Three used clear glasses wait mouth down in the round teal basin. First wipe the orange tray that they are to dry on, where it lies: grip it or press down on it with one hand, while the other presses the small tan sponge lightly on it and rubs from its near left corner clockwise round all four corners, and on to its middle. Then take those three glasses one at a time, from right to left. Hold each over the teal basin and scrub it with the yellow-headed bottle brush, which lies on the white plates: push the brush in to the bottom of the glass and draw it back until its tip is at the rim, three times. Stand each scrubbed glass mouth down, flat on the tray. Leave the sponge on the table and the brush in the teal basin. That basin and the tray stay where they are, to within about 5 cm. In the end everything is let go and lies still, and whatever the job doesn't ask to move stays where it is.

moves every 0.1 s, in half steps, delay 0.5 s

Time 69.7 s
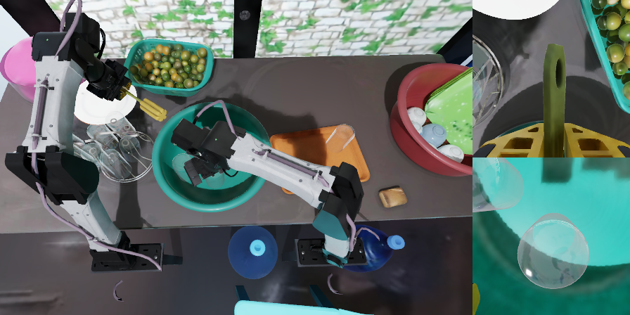C567 R482670313488597522587500549093 L417650367507594534552468579009

hold
hold
R502526503
R503550508
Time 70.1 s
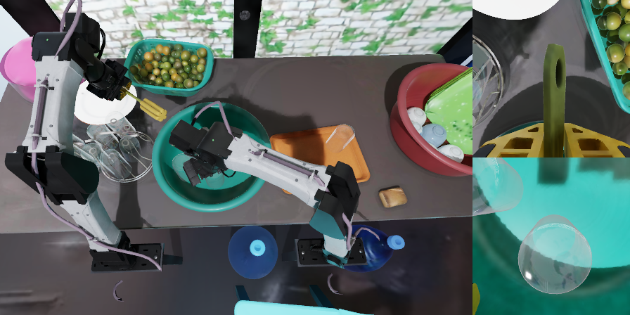C567 R482671314489597522587499548093 L417650367507594534552468579009

R511552502
R521558499495500492500
R514558500497500495500
R514562500497500495500
R518558498495500492500
R518550498495500492500
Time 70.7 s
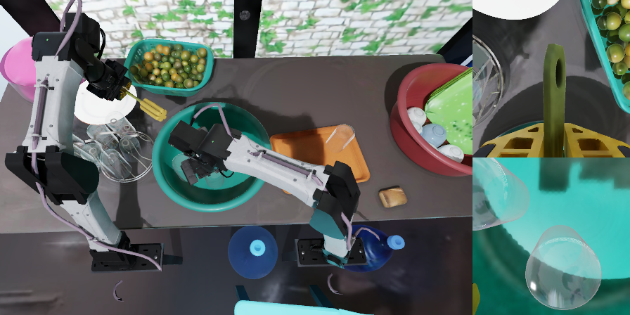C567 R480674315486596524588501548093 L417650367507594534552468579009

R516544499496500493500
R518540498497500495500
R517540496496500493500
R517538496496500493500
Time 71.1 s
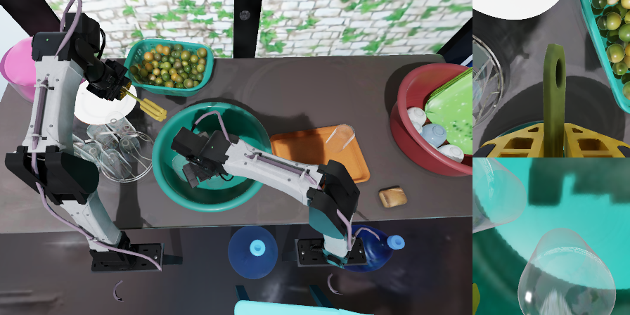C567 R479680315486596524588501548093 L417650367507594534552468579009

R515538497496500493500
R517536496496498493500
R517530496496498493500
R517524496497500495500
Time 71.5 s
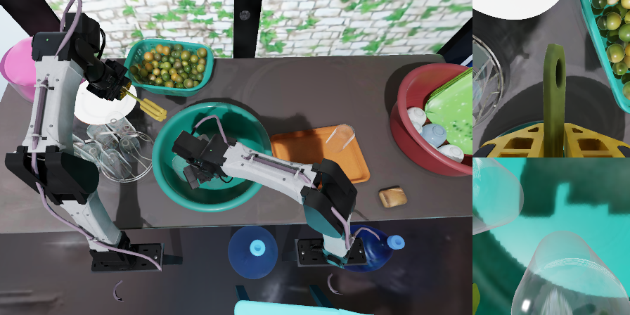C567 R479684315486596524588501548093 L417650367507594534552468579009

R517522496497500495500
R518522495497500495500
R518520495496498493500
R515514497
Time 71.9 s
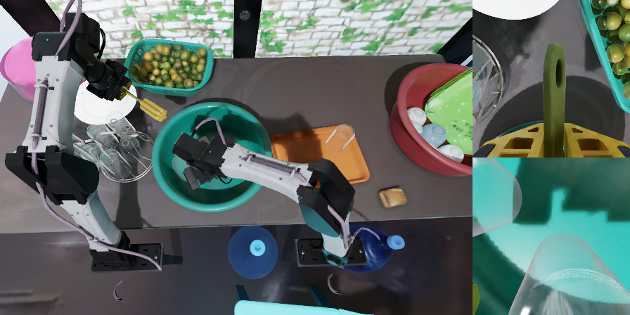C567 R479687315486596524588500548093 L417650367507594534552468579009

R507506500
R508506502
R506502501
hold
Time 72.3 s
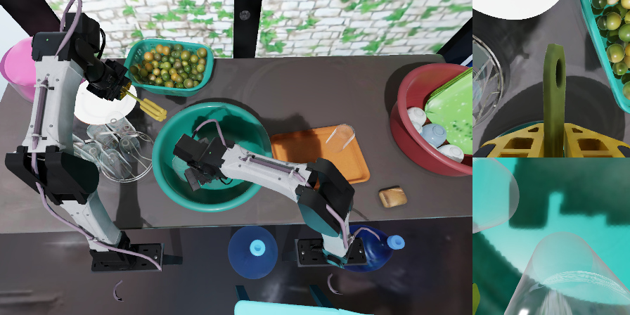C567 R479689315487596523588500548093 L417650367507594534552468579009

hold
hold
hold
R501502497500500500460
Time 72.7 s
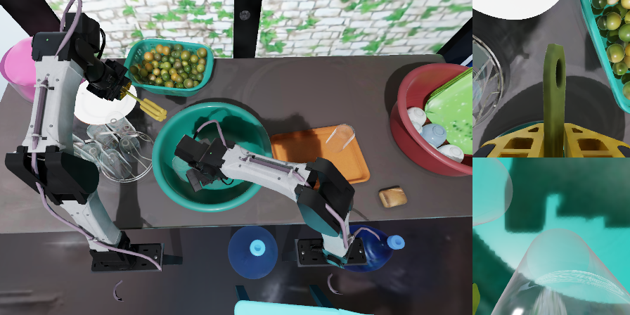C567 R480690315488597523587499549093 L417650367507594534552468579009

R501500497500500500460
R501500497500500500460
R499500498498500501460
R499500498498500501460
R499500498500500500460
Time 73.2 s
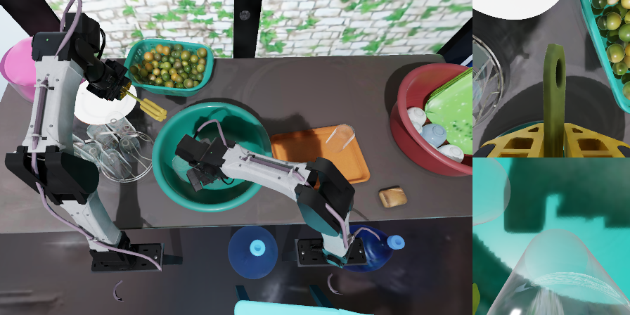C567 R481690315489597523587499549083 L417650367507594534552468579009

hold
hold
R499476498
R499452498
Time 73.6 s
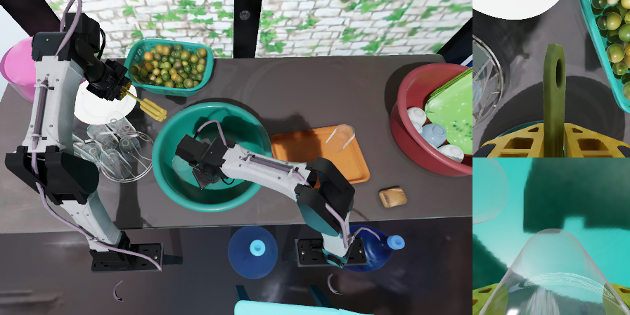C567 R481690315489597523587499549058 L417650367507594534552468579009

R494422502 L508502497
R480396510505502511490 L514504496499498498493
R468378516510502515490 L519508492
R474400515510502515490 L516506492
R477402515511500517490 L528504489499498498493
R485400510511500514490 L541498486501498497493
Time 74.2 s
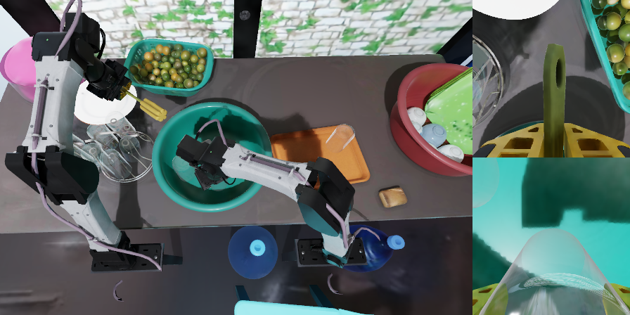C567 R485688313495598518587495549058 L417650367507594534552468579009

R487384509515498516490 L548498483501498497493
R483400511516498518490 L537492483
R497406509526496526490 L540486481505496497493
R510402508536492534490 L546486479505494497493
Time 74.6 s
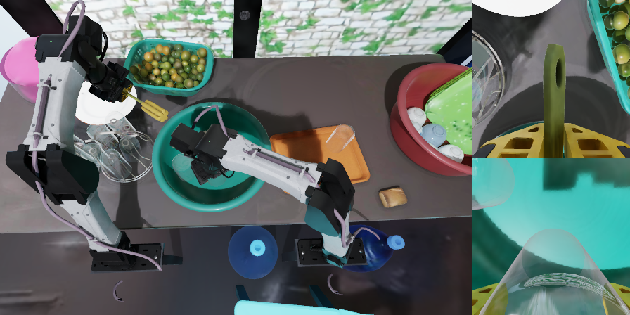C567 R483676314493598519587496549058 L417653366507595532550469581009

R523396506546488537490 L555488474504494495493
R533398503550486537490 L556492476502494496493
R534412502551486534490 L549492476502494496493
R537426498548486531490 L544492479502494496493
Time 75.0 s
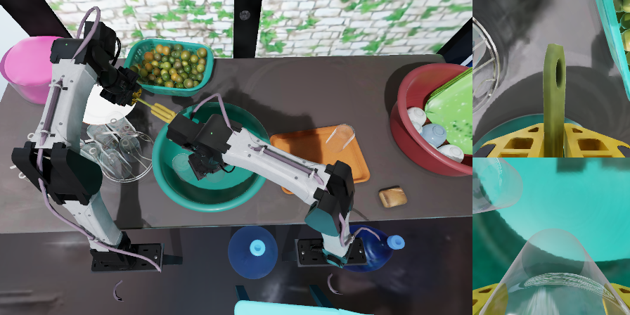C567 R482667314490597521587498549058 L423657365509596528549471582009

R536430496547486529490 L541490478504494495493
R536426496548486531490 L539488479505494497493
R534424497548488531490 L538488478505494497493
R537424498548488531490 L535488477505494497493
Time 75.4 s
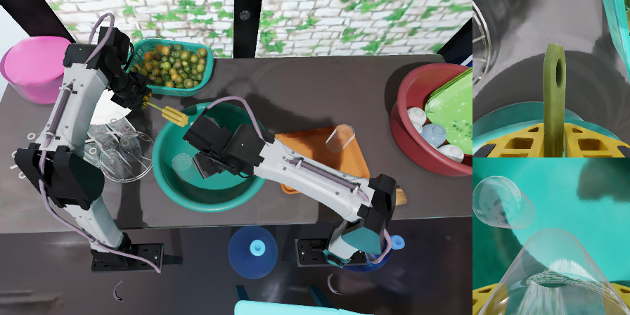C567 R484657315470588537584506554058 L431659363511596527547471583009

R537426498548488531490 L531488478503496498493
R537428498548488531490 L528488477503496498493
R535430499545490528490 L525488479
R533436500538492525490 L522488479506496498493
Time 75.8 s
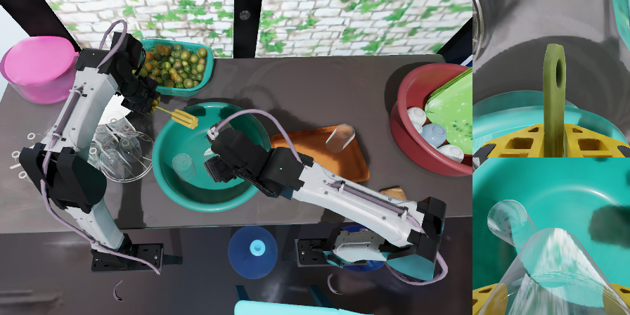C567 R489651315452571551578508562058 L437661361512596526544472585009

R525442498531492523490 L519484481506498498493
R515452497524494518490 L514482484
R512452497520494516490 L510480486
R514452496521494517490 L510482486
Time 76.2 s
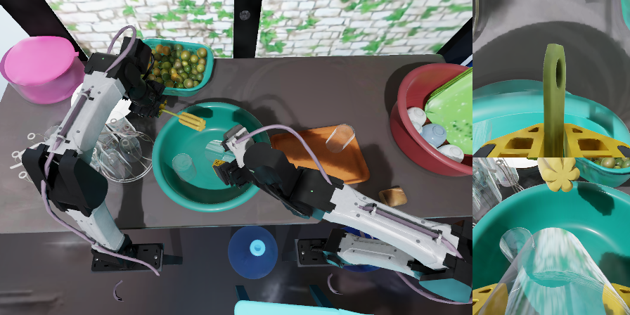C567 R493644314437549561572506569058 L441663359513596525542472586009

R517446496523494521490 L512482485504500499493
R516444495523494521490 L513482487
R516444495523494521490 L513482487
R511450495518494517490 L512482485
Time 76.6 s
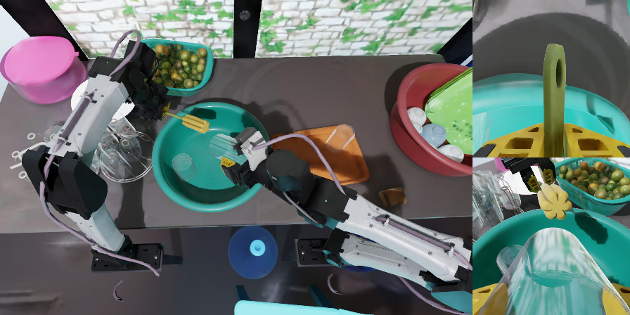C567 R496641314432535564569502572058 L443664357513596524541472587009

R508456495513496513490 L510482486
R507458496509498511490 L508482487507500500493
R505458497509498511490 L507480488507500500493
R505458497510500512490 L507478488507500500493
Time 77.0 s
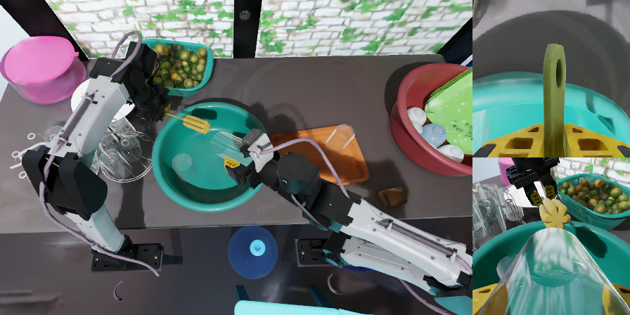C567 R498638314428524565567501574058 L444664357514596524540472587009

R508458497509500511490 L508478490507500500493
R506466498508500509490 L506482494
R504478499504500507490 L501490497
R500486500
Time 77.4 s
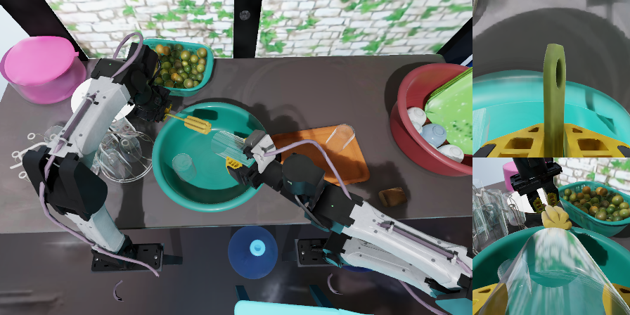C567 R498638314427523564566500575058 L444665356514596524540472587009

R500492500 L497504499
R500492500
R500492500
R500494500
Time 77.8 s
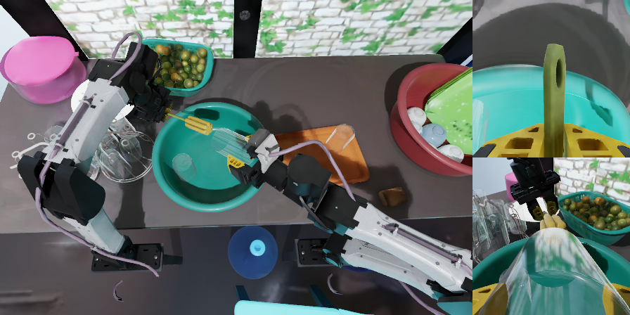C567 R499634314426518565566500576058 L446662355514595527540469586009

R500494500
R500496500
hold
hold
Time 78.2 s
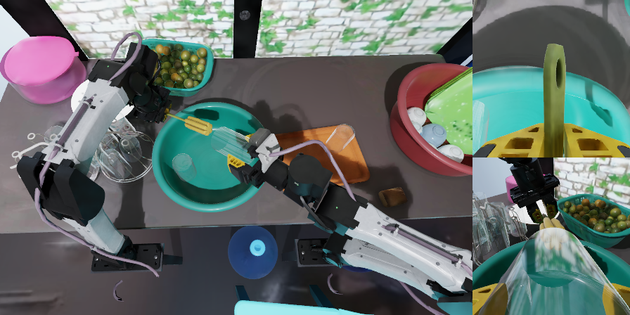C567 R499634314425517565565500576058 L445662355514595527540470587009

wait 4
L524498494498508501493
L550494485498514501493
L570494476500520500493
L576492474500522500493
L569470463502510499493
L562448452502500499493
L566436448502494496493
R497504502 L589432439502500489493
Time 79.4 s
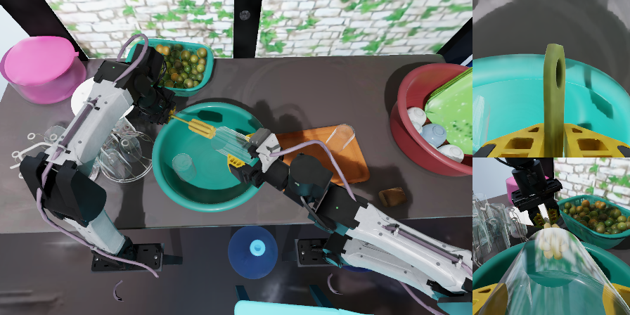C567 R499633314425516565565500576058 L450662353515596526544471585009

R493510504 L605442434500504481493
R490516507497500495490 L617448427494510473493
R488522508496500493490 L632450417490514466494
R487524509495500492490 L634456420488518460494
